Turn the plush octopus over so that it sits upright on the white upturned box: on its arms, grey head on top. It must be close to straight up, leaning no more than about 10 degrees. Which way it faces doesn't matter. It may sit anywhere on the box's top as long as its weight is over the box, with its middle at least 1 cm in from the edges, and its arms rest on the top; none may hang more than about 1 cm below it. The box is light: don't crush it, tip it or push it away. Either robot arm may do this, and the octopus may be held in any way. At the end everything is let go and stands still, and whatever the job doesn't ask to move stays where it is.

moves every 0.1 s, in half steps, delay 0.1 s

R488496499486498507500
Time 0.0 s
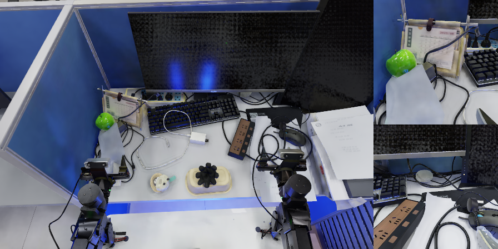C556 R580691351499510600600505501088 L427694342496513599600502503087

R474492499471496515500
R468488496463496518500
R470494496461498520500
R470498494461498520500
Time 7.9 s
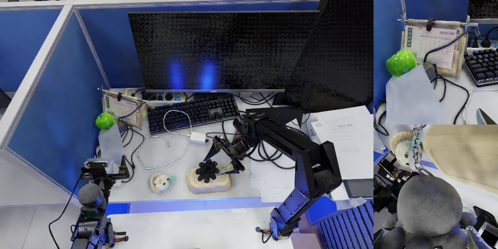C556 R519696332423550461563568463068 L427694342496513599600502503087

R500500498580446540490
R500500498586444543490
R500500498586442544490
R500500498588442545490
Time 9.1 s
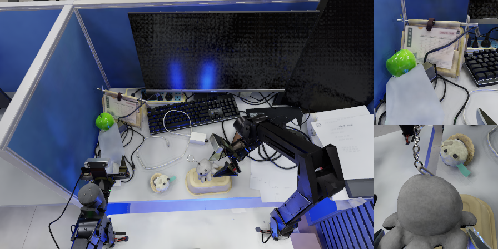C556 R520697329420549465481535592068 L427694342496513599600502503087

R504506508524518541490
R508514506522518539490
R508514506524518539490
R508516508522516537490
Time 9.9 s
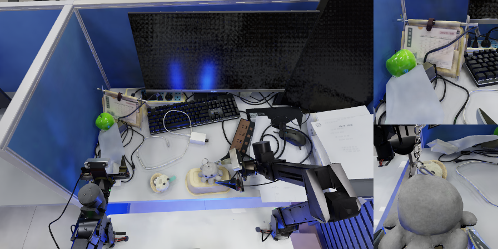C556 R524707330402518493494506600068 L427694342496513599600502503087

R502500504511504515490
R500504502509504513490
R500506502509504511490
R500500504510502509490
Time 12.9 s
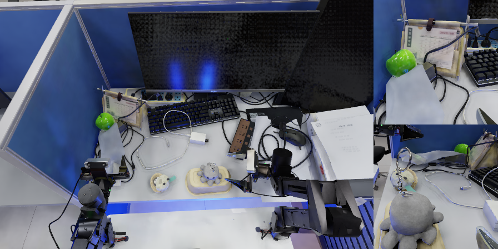C556 R536699336403514521520494598087 L427694342496513599600502503087

R508500502490506495500
R500504498
hold
hold
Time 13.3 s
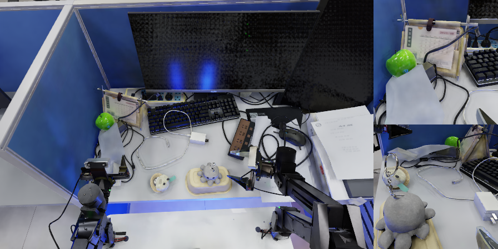C556 R537699336404517523523498597087 L427694342496513599600502503087

hold
hold
hold
hold
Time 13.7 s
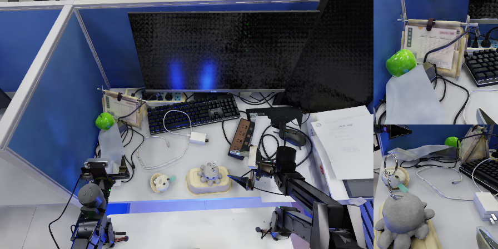C556 R537699337404517523523498597087 L427694342496513599600502503087

hold
hold
hold
hold
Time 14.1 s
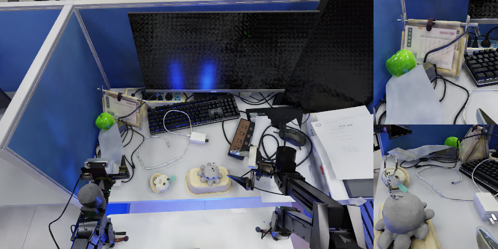C556 R537699337404517523523497597087 L427694342496513599600502503087

hold
hold
hold
hold
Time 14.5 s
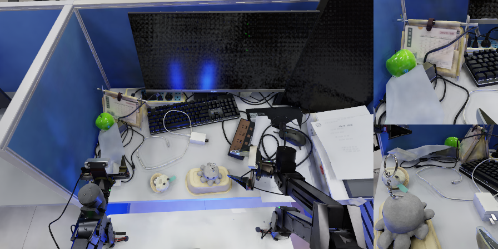C556 R537699337404517523523497597087 L427694342496513599600502503087

hold
hold
hold
hold
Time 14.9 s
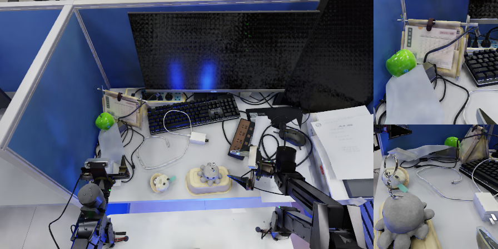C556 R537699337404517523523497597087 L427694342496513599600502503087

done
